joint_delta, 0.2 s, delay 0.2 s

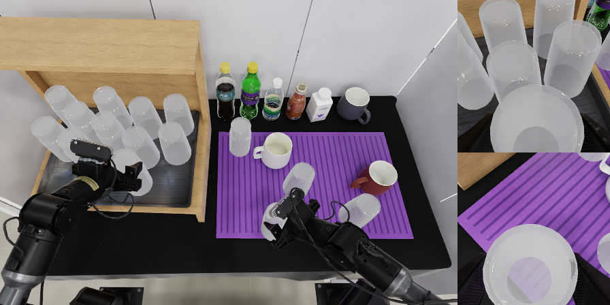R joints 41 57 -37 0 36 0, 193 -124 151, 46 43 -77, 69 -73 0, 60. L joints -17 56 -60 0 48 2, 284 231 272, 72 -21 -66, -28 -96 -1, 60. Camera -1 -5 865, 46 0 -89, -1 -100 -1

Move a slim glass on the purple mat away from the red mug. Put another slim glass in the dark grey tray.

R543586446498435501459 L599499506497485498459
